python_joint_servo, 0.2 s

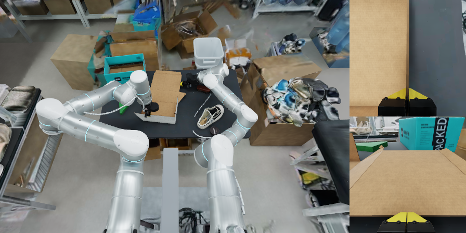R joints 29 54 -16 80 -61 33 22, 986 -42 33, 12 84 -52, 99 -14 0, 0. L joints 107 77 11 117 82 21 -31, 631 207 89, -1 0 -100, -99 13 1, 2. Camera -117 -18 1266, 53 2 -85, 0 -100 -2
right.servo_j([0.500, 0.937, -0.272, 1.397, -1.067, 0.580, 0.377])
right.gripper.move(0.000)
left.servo_j([1.866, 1.338, 0.186, 2.048, 1.425, 0.372, -0.543])
left.gripper.move(0.002)

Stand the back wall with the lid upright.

right.servo_j([0.502, 0.934, -0.276, 1.400, -1.068, 0.583, 0.378])
left.gripper.move(0.000)
